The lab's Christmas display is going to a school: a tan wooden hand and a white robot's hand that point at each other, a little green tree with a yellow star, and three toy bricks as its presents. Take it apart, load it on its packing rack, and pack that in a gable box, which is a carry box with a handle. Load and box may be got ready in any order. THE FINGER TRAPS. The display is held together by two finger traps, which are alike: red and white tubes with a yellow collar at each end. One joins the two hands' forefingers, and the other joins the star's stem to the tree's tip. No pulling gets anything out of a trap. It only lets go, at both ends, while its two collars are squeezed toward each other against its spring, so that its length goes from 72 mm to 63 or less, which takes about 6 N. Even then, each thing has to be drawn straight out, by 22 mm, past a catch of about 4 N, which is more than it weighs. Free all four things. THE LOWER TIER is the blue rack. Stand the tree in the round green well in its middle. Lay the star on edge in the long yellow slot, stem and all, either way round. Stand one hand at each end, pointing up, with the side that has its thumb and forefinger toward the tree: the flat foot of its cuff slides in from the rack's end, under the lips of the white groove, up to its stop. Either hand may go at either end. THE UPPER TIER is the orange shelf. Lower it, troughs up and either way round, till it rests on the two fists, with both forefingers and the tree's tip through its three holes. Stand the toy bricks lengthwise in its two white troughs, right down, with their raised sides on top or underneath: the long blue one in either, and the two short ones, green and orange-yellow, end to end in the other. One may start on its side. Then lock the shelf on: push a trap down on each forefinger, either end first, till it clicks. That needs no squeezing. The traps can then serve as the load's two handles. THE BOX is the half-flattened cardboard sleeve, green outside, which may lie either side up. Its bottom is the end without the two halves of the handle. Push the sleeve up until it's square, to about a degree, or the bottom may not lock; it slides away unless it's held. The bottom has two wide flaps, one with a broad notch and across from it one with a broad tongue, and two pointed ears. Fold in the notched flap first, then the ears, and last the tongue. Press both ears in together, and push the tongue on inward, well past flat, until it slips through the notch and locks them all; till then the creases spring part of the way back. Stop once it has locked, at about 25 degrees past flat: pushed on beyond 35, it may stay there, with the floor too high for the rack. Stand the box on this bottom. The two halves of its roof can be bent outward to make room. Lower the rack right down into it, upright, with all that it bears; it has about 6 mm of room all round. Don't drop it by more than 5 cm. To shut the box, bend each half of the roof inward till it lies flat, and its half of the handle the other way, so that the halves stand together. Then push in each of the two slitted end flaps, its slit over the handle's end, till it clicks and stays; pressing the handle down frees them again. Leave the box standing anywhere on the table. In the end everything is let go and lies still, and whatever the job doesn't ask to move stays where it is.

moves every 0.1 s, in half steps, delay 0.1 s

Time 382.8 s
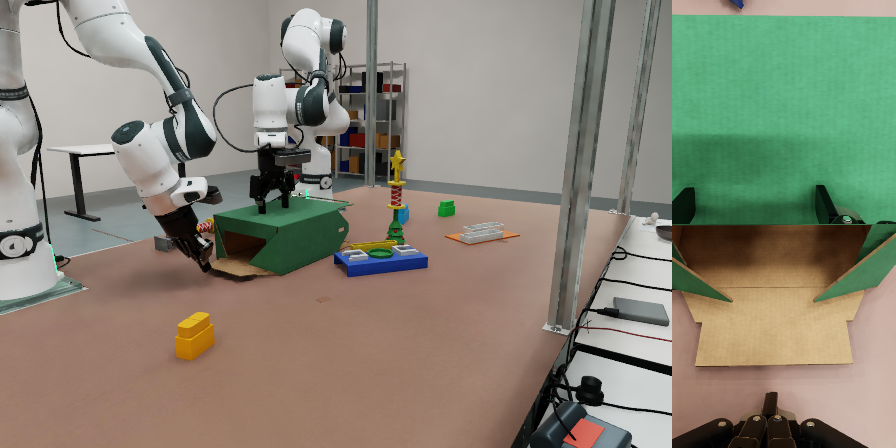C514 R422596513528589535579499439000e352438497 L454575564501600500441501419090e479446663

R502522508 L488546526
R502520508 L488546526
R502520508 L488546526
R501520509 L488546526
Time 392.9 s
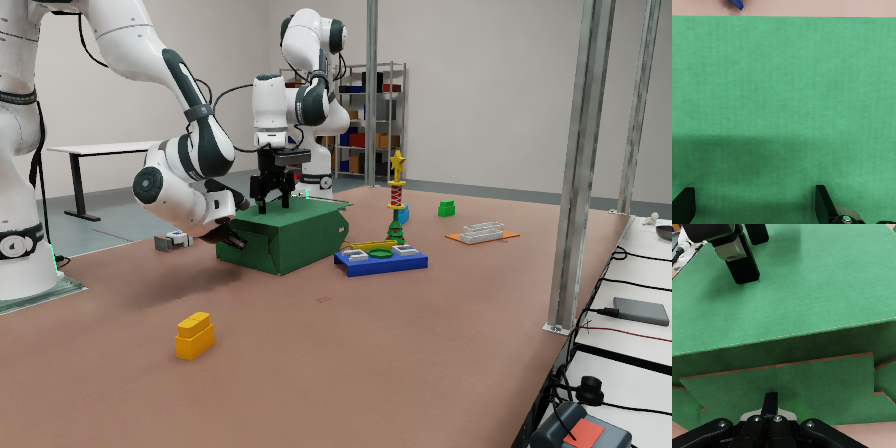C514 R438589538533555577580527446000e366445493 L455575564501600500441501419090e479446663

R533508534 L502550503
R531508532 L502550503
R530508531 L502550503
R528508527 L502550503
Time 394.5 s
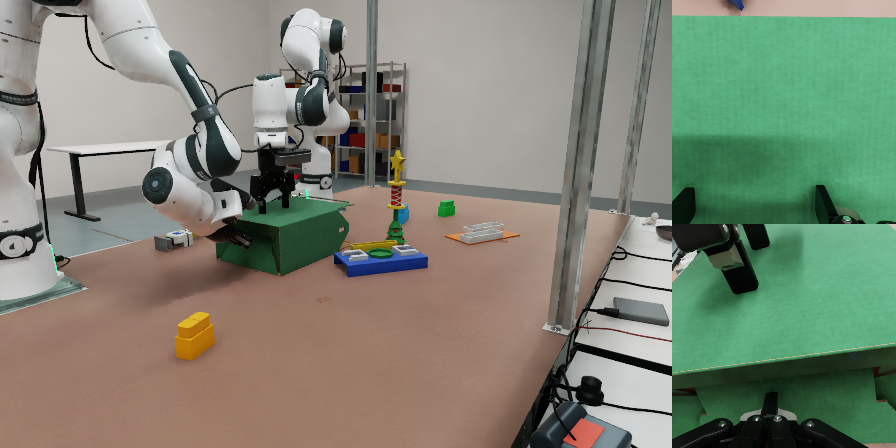C514 R441589541532555578581528448000e368446494 L455575564501600500441501419090e479446663

R529514529495506499500 L502550503
R526514524495506499500 L502550503
R524514520495506499500 L502550503
R522512517496506500500 L502550503
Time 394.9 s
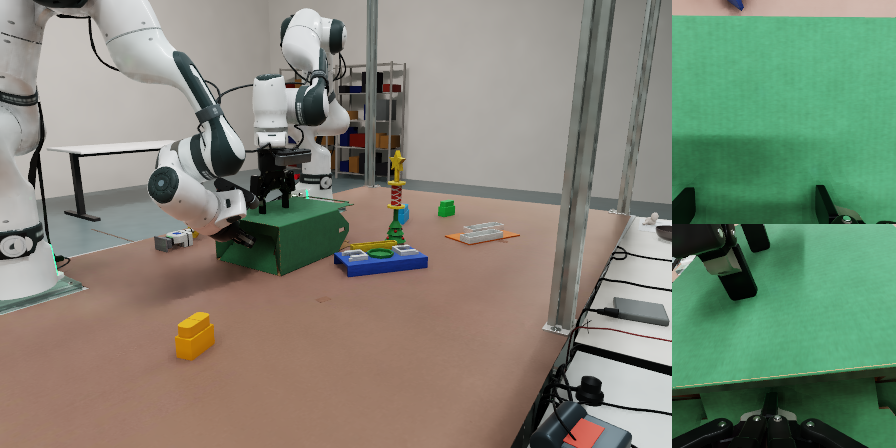C514 R442589543531555578581528448000e369446494 L455575564501600500441501419090e479446663

R522512517497506499500 L502550503
R521512515497506499500 L502550503
R521512515496506498500 L502550503
R521512515496506498500 L502550503
R521512515496506498500 L500550504
R521512515496506498500 L500550504
R521512515496506498500 L500550504
R520514514495506499500 L500550504
R514512508 L500550504
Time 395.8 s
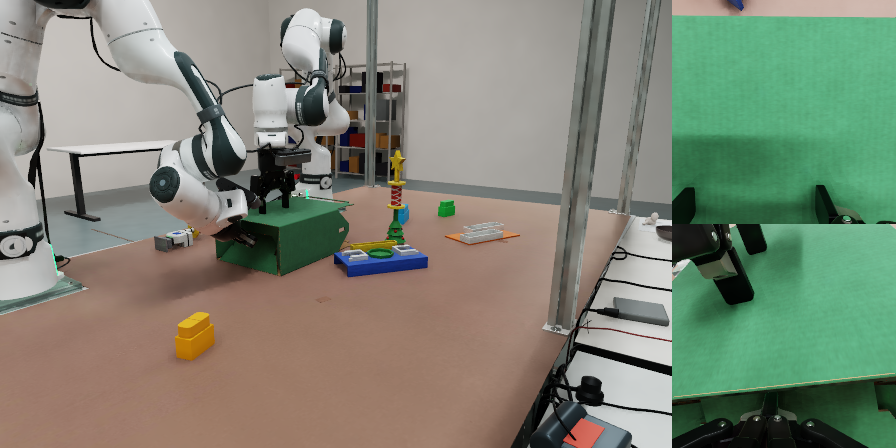C514 R443589545532555577580528447000e369447495 L455575564501600500441501419090e479446663

R508510502 L500550504
R505506497 L500550504
R503504493 L500550504
R503504493 L500550504
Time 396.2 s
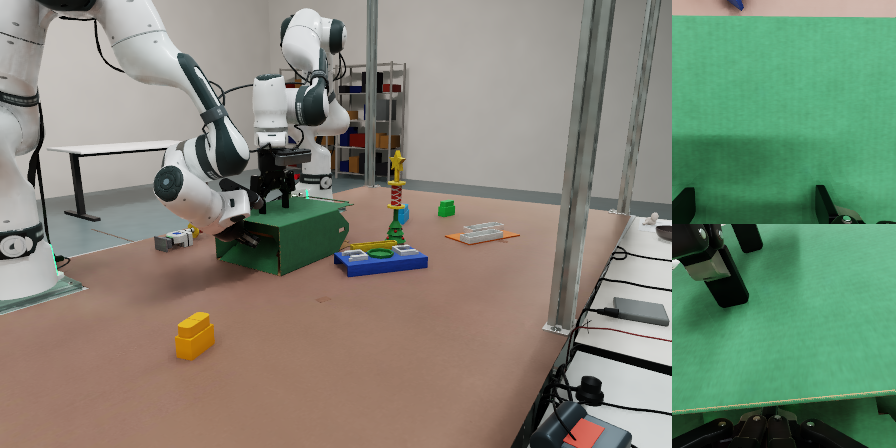C514 R444590546533556576580527446000e370447496 L455575564501600500441501419090e479446663

R490502476 L500550504
R476500456 L500550504
R461498437 L500550504
R448496419 L500550504
R439490411 L500550504
R431480413 L500550504
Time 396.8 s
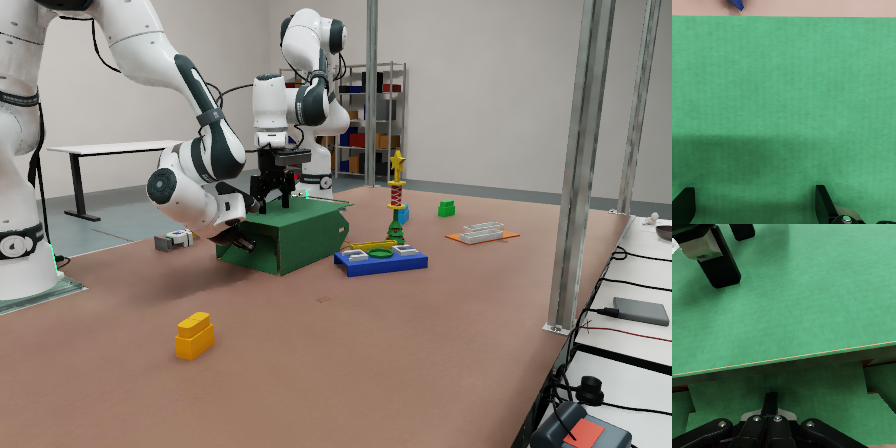C514 R442592540534557575578527444000e370447494 L455575564501600500441501419090e479446663

R443474437 L500550504
R448464442501500497500 L500550504
R454460448497504499500 L500550504
R455456450496504500500 L500550504
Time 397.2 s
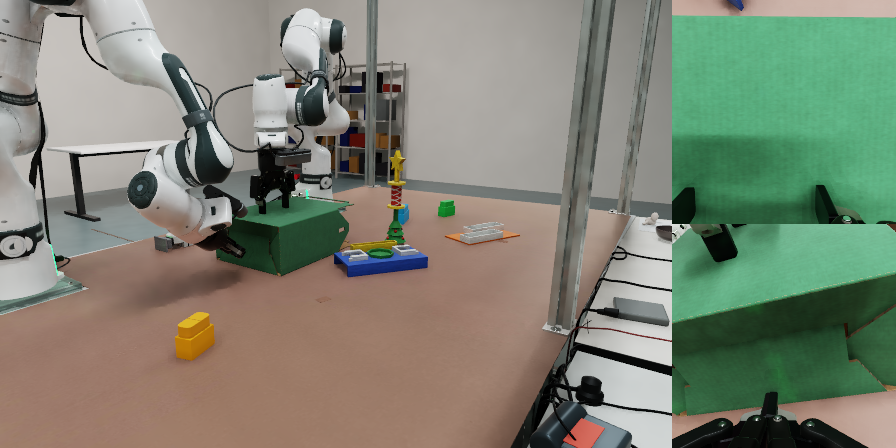C514 R438592532535558574577526442000e367445491 L455575564501600500441501419090e479446663

R457458449497506502500 L500550504
R458462451495506503500 L500550504
R460468454496506505500 L500550504
R461472458496504505500 L500550504
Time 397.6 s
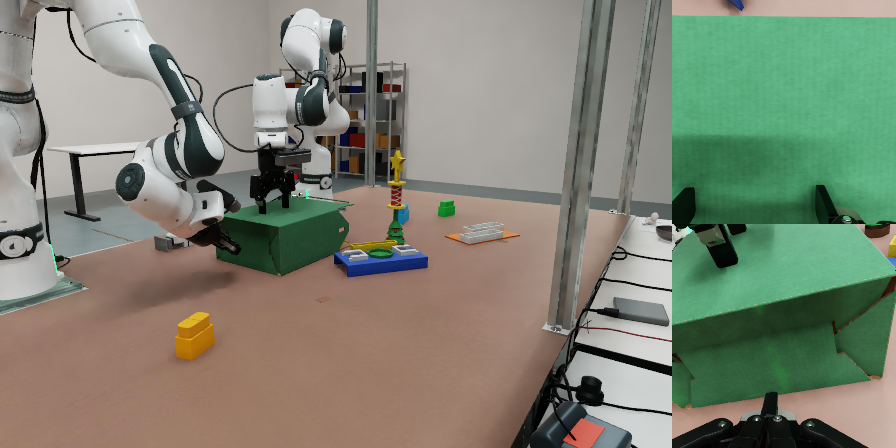C514 R437589527538559571575525439000e362443491 L455575564501600500441501419090e479446663

R463474462496504505500 L500550504
R463476462496504505500 L500550504
R464476461496504505500 L500550504
R465478465 L500550504
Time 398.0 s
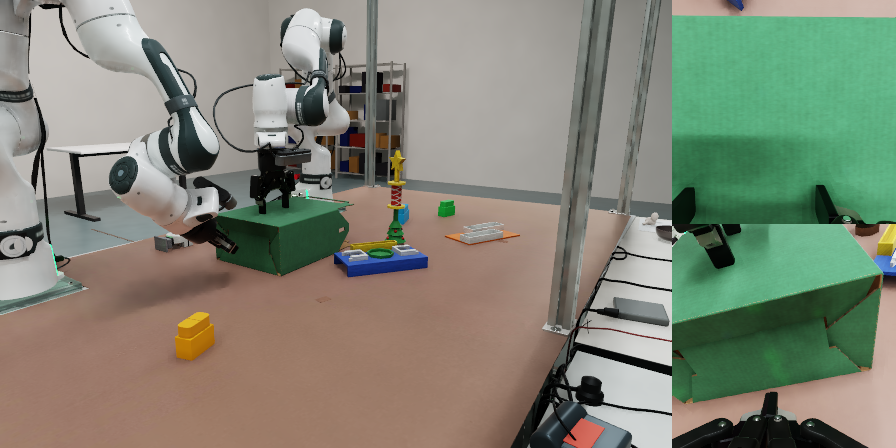C514 R436587525539560569573525437000e359441490 L455575564501600500441501419090e479446663

R468480470 L500550504
R468482475 L500550504
R469484479 L500550504
R469484479 L500550504
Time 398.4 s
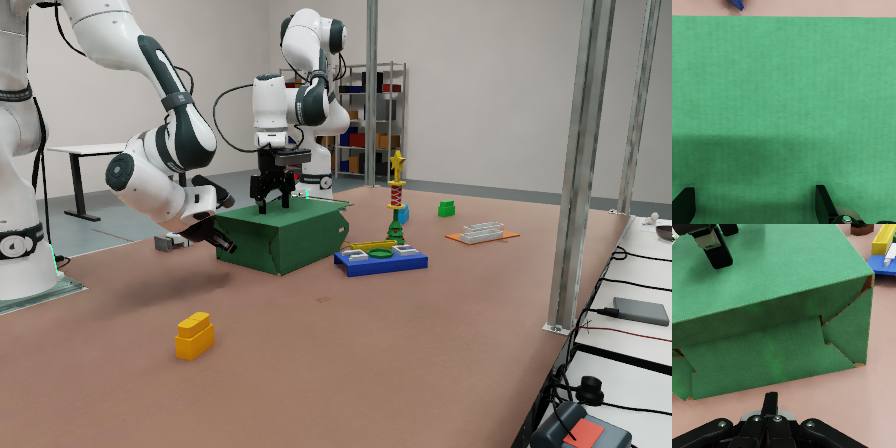C514 R435587523540561569573524436000e357440490 L455575564501600500441501419090e479446663

R470484478 L500550504
R470484478 L500550504
R470484478 L500550504
R470484478 L500550504
R470484478 L500550504
R475484482 L500550504
R484484489 L500550504
R492488495 L500550504
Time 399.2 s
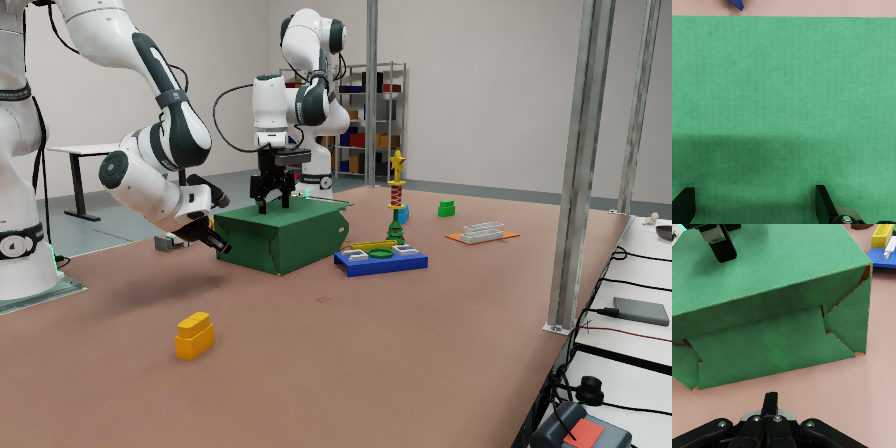C514 R432586521539562568572525436000e355439490 L455575564501600500441501419090e479446663

R497494502 L500550504
R499498503 L500550504
L500550504
L500550504
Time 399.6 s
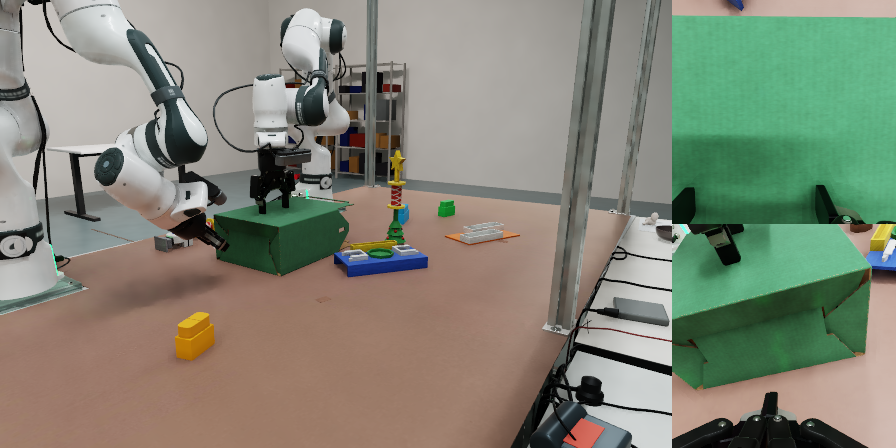C514 R431585520539562568572525435000e353438490 L455575564501600500441501419090e479446663

R512486509507508512540 L501526502
R524472513515516524540 L501500502
R532462518517520527540 L502470503
R539458521516520526535 L505442504504500502500
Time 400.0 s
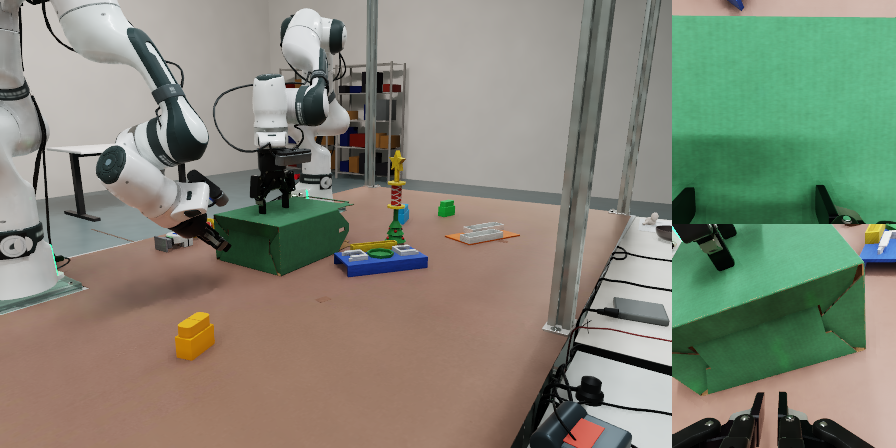C514 R432583521538562569566533433021e352438490 L455575564501600501441501419090e479446663

R538460524515518524522 L504416502
R535464526514518527509 L522412521496502509500
R536466528514518527500 L541420540492502514500
R533470527513516525500 L555438555491502515500
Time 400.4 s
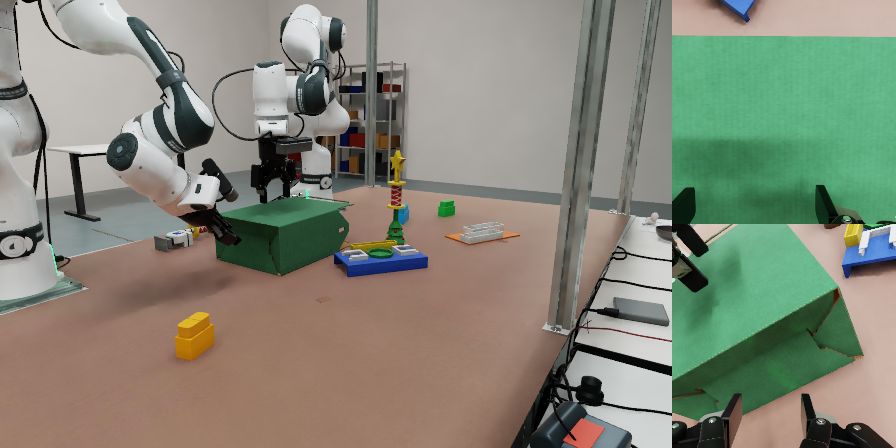C514 R436577522537561570553548430049e349437490 L456566563500600501441501419089e479444667

R532472525513516525500 L567454572489502513500
R532472525513516525500 L570464577487502513500
R533472524513516525500 L569468575485502514500
R528480523509510518500 L552476558486502511500
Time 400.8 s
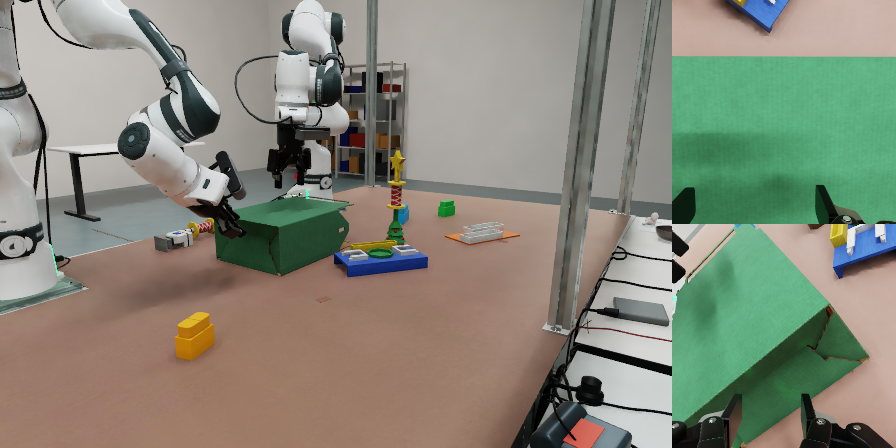C514 R440572524536561571539559429049e347437491 L466559571494600499441495420089e479439678

R528478523510510517500 L553474557485500509500
R527478526510512520500 L555472555483500510500
R530474526512514523500 L565470561482502513500
R525478525510510517500 L554474549483500510500
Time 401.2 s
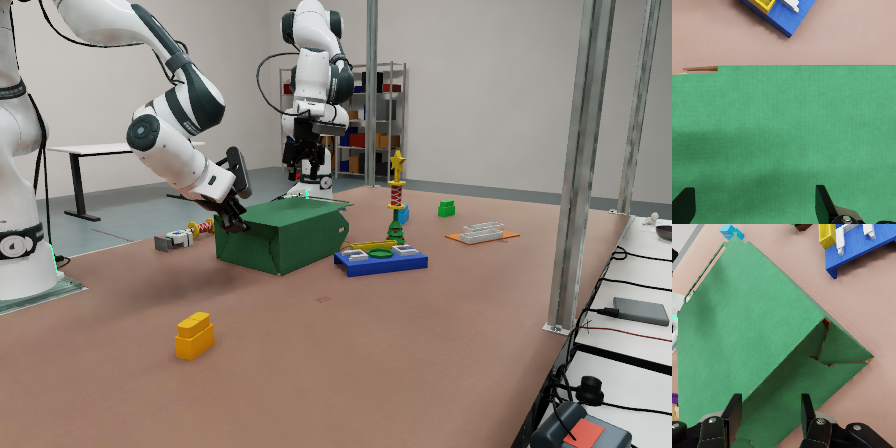C514 R443569526535561571527566430049e347436491 L474556578489599494440489421089e477436689

R527474526510510517500 L559474551482500509500
R528474527513512520500 L559474551481500511500
R531470528515514524500 L564474555480500513500
R534466533516514526500 L575474557476500515500
